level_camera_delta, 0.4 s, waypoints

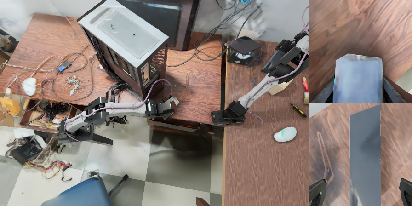R 822 831 619, 31 88 35, 74 1 -67, 89. L 74 921 279, 40 85 35, 62 3 -78, 53. Camera 959, -1 95 32, 100 1 0

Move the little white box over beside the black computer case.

R500500501500500500501 L509499502501501497459
